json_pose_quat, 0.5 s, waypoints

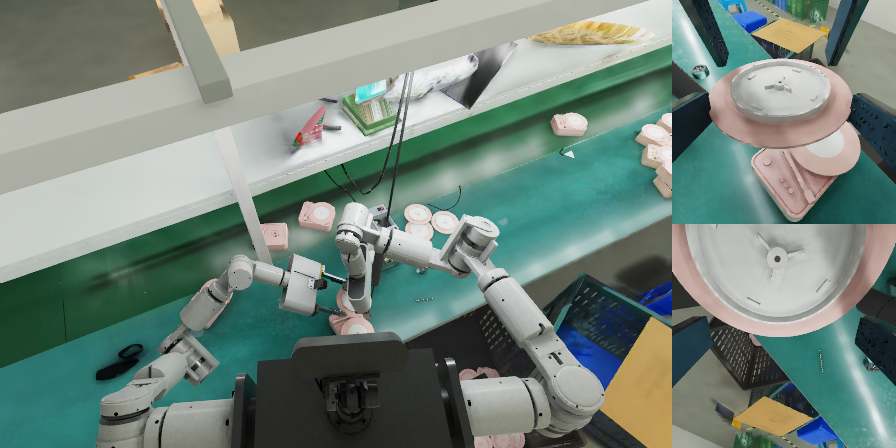R 349 -92 172, -4 -20 -98, 99 -16 0, 93. L 359 -20 171, -16 -87 -47, -98 18 0, 90. Camera -103 21 1254, 56 -3 -83, -7 -100 -1
{"right": {"position": [0.349, -0.092, 0.172], "rotation": [0.065, 0.757, 0.645, -0.079], "gripper": 0.093}, "left": {"position": [0.359, -0.020, 0.171], "rotation": [0.398, 0.547, -0.658, 0.330], "gripper": 0.090}}

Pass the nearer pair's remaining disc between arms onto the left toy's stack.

{"right": {"position": [0.347, -0.098, 0.174], "rotation": [0.065, 0.757, 0.645, -0.081], "gripper": 0.094}, "left": {"position": [0.434, 0.145, 0.121], "rotation": [0.402, 0.639, -0.530, 0.386], "gripper": 0.085}}
